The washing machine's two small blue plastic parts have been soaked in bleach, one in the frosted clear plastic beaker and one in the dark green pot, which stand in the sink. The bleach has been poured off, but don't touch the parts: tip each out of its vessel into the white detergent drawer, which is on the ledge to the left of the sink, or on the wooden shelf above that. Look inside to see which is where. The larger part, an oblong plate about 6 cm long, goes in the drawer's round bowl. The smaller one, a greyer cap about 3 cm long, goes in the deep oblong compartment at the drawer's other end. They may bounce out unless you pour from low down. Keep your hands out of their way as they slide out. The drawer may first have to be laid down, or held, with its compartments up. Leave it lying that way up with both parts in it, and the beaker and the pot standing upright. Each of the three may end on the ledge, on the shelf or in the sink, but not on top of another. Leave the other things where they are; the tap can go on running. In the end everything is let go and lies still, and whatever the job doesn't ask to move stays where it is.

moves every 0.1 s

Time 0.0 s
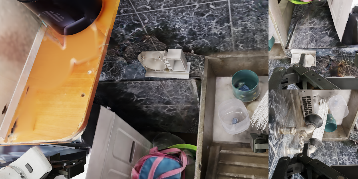C556 R528659294509588546401501517088e486613150 L388658292507589545402498518088e375646152

R492505512497505504482
R484509523494509509482
R482510526494510510483
R478511535492512512500
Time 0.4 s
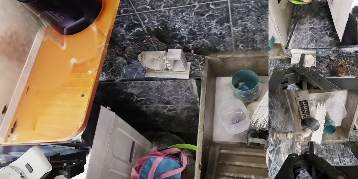C556 R524662297507591542403497523071e486609154 L388658292507589545402498518088e375646152

R476510542492514513500
R478507538493512512500
R477509542492513512500
R475510544492514514500
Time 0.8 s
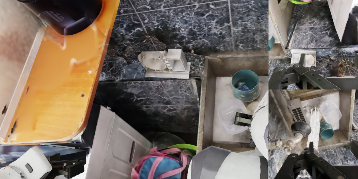C556 R518666305502594534407489536071e488600166 L388658292507589545402498518088e375646152

R478508539494512512500
R476510541493513513500
R475511543492514513500
R477509538493512512500
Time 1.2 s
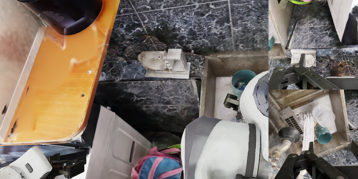C556 R512670314495596527414482548071e491593179 L388658292507589545402498518088e375646152

R476512541493513512500
R475514542492514513500
R476512539493513512500
R476515541493513512500
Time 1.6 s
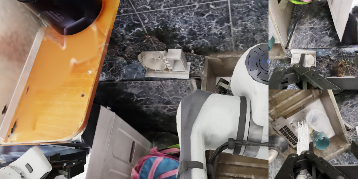C556 R506675323488597522422478559071e494588193 L388658292507589545402498518088e375646152

R475517543492514512500
R476517542492514511500
R476518545492514512500
R476519547492515512500
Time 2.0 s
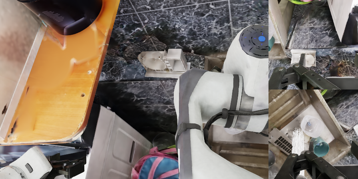C556 R501680331482597517431476569071e496586205 L388658292507589545402498518088e375646152

R478518546493514512500
R479519547493515512500
R479519549493515512500
R481516546493514511500
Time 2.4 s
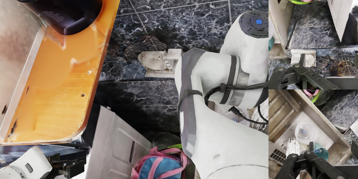C556 R495687343473596512446475580071e499587222 L388658292507589545402498518088e375646152

R481516548493514512500
R480516550493515513500
R481514546493514512500
R481515546493514512500
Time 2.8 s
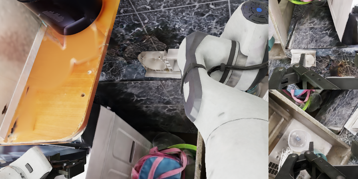C556 R491693355465593511460474588071e501591236 L388658292507589545402498518088e375646152

R480515547492515513500
R481513543493514512500
R481513545492514513500
R481514547492514513500
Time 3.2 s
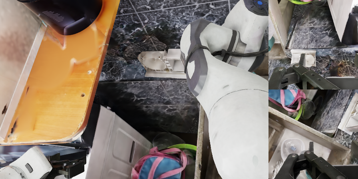C556 R487698366457590510475477594071e503596247 L388658292507589545402498518088e375646152

R482512544493513512500
R482513546492514513500
R481514548492515514500
R482512544493513513500
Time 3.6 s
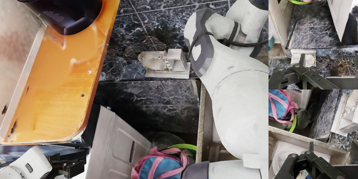C556 R482703377448585511490481598071e505603258 L388658292507589545402498518088e375646152

R483513547493514513500
R482513548492514513500
R483511544493513512500
R482512546493513513500
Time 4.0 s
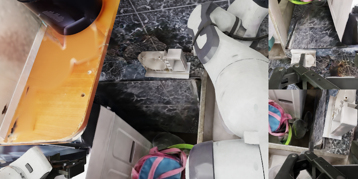C556 R479708388441580513504487599071e507612268 L388658292507589545402498518088e375646152

R481513547493513513500
R482512545493513512500
R486508535495509509500
R485508529496507508500
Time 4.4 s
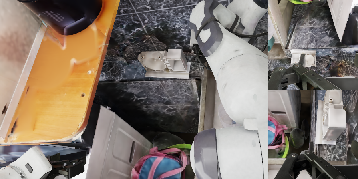C556 R475712397436576515515493599071e508620275 L388658292507589545402498518088e375646152

R485506523497506507500
R484505520497506506500
R485505519497505505500
R487504518498504504500
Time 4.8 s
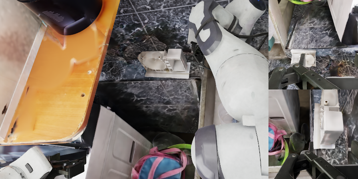C556 R472716401434573516520497598071e507625278 L388658292507589545402498518088e375646152

R488503517498504504500
R490503516499504504500
R490503515499504504500
R491503515499504504500
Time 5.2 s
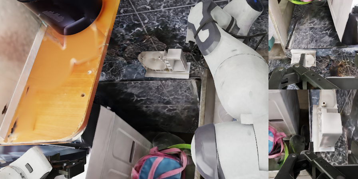C556 R470718403433572516521498598071e507628280 L388658292507589545402498518088e375646152

R491502514499504503500
R493500513499504503500
R494498511499503502500
R495497510500503502500
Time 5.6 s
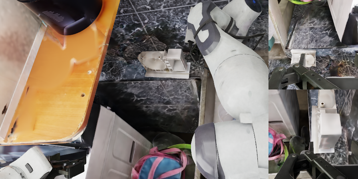C556 R469719405432572516522499598071e507630281 L388658292507589545402498518088e375646152

R495496509500503502500
R496497509500503502500
R496498508
R498500506
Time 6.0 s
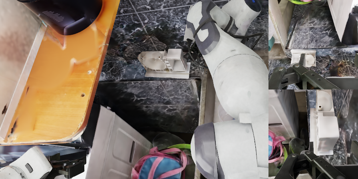C556 R468718406432571517524499597071e506631282 L388658292507589545402498518088e375646152

R499501504
hold
hold
hold
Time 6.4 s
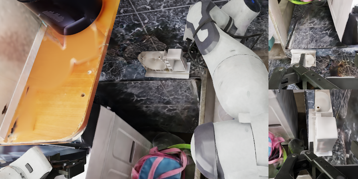C556 R467718407431570518525499597071e506632282 L388658292507589545402498518088e375646152

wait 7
R497504500
R493509501
R488514502
R485518503
R484520504
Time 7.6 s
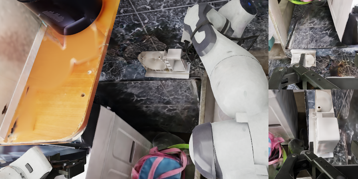C556 R465721407432571518525499597071e505633283 L388658292507589545402498518088e375646152

R484519506
R489513506
R490511507
R491509507
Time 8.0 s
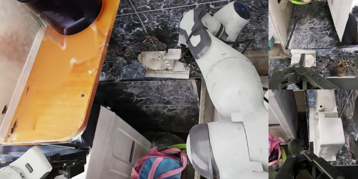C556 R461725408432571518525499597071e503635284 L388658292507589545402498518088e375646152

R491509506
R492507506
R492507505
R492507505
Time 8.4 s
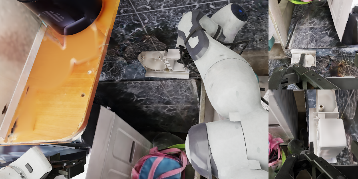C556 R459727408432571518524499597071e502637285 L388658292507589545402498518088e375646152

R492508506
R491508506
R492507506
R494505505
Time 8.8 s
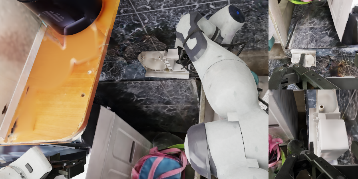C556 R458729409432571518524499597071e502638285 L388658292507589545402498518088e375646152

R496503504
R498501504
R498501504
R498501503
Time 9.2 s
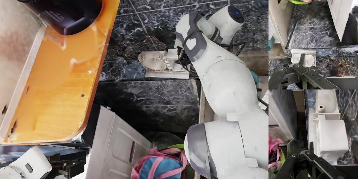C556 R457729409432571518525499597071e502639286 L388658292507589545402498518088e375646152

R498501503
R499501502
hold
hold
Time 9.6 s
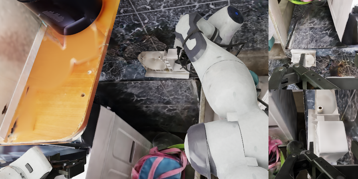C556 R457730410432571518525499597071e501640286 L388658292507589545402498518088e375646152

hold
hold
hold
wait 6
R500501498
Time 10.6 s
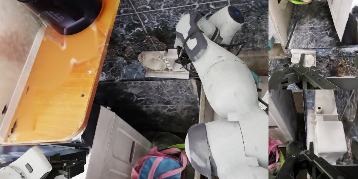C556 R457730410431570518525499597071e502640286 L388658292507589545402498518088e375646152

R500501498499500499460
R500501498499500499460
R500501498499500499460
R500501498500500499460
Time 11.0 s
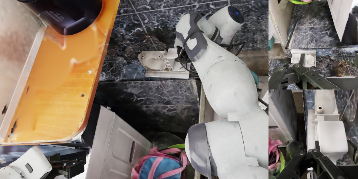C556 R457730410431570518525499597052e502640286 L388658292507589545402498518088e375646152

R500501498500500499460
R500501498500500499460
R500501498
R500501498
R500501498
R500501498
R501489497
R501478497
R503463488497503501490
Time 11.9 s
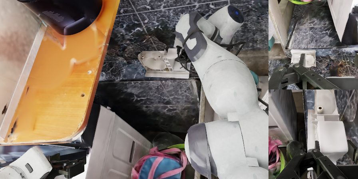C556 R457728410432571519526500597052e502638285 L388658292507589545402498518088e375646152

R505450480495507504490
R510440465491512507490
R514435453489516511490
R517432444488519514490
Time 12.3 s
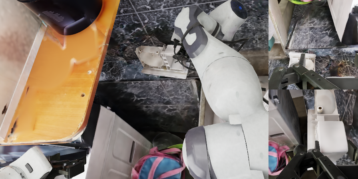C556 R459715403430569520536509593052e503626279 L388658292507589545402498518088e375646152

R514449453491514511490
R513449451491515511490
R511446452490516513490
R511439450489519516490
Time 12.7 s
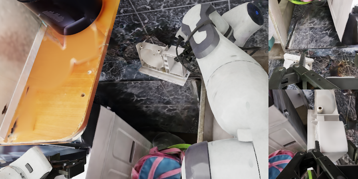C556 R464702390428565524548523585052e505610266 L388658292507589545402498518088e375646152

R514431449489520517490
R515425448490519519490
R510440460494513515490
R510438462495513516490
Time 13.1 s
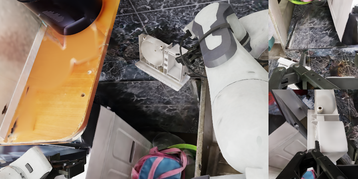C556 R469686378425558531558537572052e505597250 L388658292507589545402498518088e375646152

R510435464494514518490
R512426465494515521490
R516418464495516522490
R512433474498512517490
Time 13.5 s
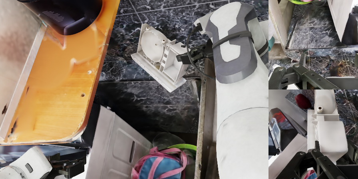C556 R473670369422549538561552559052e503591237 L388658292507589545402498518088e375646152

R507452483500507512490
R500470492501503508490
R497480499502501507490
R497483503502500507490
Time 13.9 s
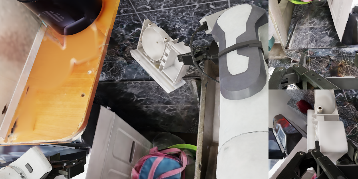C556 R474665364421547540562555556052e502589229 L388658292507589545402498518088e375646152

R497482505503500506490
R499483505503500505490
R501486505503500503490
R502489504
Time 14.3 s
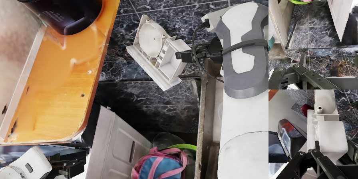C556 R473662365419542541559558556052e502589229 L388658292507589545402498518088e375646152

R502494503
R501498501
hold
hold
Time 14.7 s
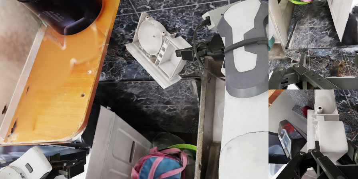C556 R474660366419542542559557557052e502589229 L388658292507589545402498518088e375646152

hold
hold
hold
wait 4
R505480492499504506490
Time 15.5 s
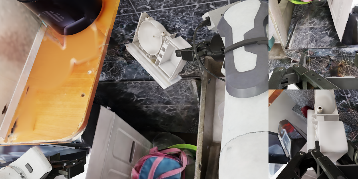C556 R474660366419541542559557557052e502589228 L388658292507589545402498518088e375646152

R511458484498509512490
R516438477497512518490
R519426471496514520490
R510425467494514522490
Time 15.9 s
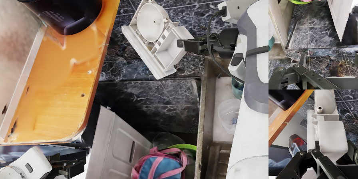C556 R478644363418527550553567551052e500587221 L388658292507589545402498518088e375646152

R500429465492514523490
R484439464490512523490
R474448463488511524490
R465460465488509521490
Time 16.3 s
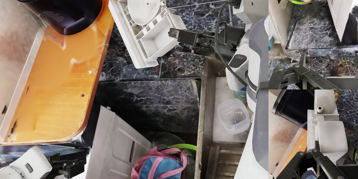C556 R476624355420511558541581541052e495586205 L388658292507589545402498518088e375646152

R459471468487507519490
R458479473487507516490
R457485476487506515490
R457488477487505514490
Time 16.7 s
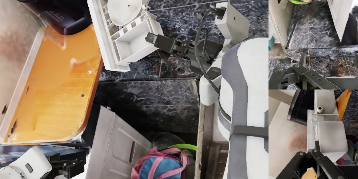C556 R463616347421503561528591531052e491588193 L388658292507589545402498518088e375646152

R456490477487504514490
R468493482489504510490
R467494483490503510490
R465495483489503510490
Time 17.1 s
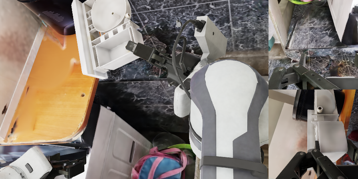C556 R453614343422500563520595524052e489590187 L388658292507589545402498518088e375646152

R459495482489503511490
R467496485490502509490
R465497483490502508490
R464497483490501509490
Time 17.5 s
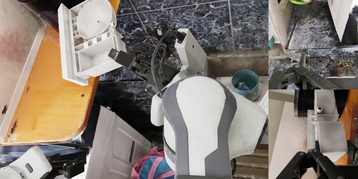C556 R441613339423498563510598516052e488591182 L388658292507589545402498518088e375646152

R462497483490501510490
R457500482489501510490
R456502481489501510490
R469502485491501507490
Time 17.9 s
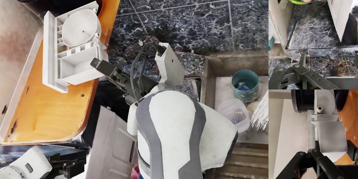C556 R428614335423496564501600508052e489592180 L388658292507589545402498518088e375646152

R473505486492501506490e511501494
R477507488492501506490e511500496
R484505490494501505490
R485510492495500504490
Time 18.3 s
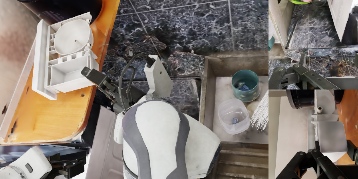C556 R422616332423495564496600503052e490592179 L388658292507589545402498518088e375646152

R488513494496500503490
R491512497496501502490
R492514498
R494513499
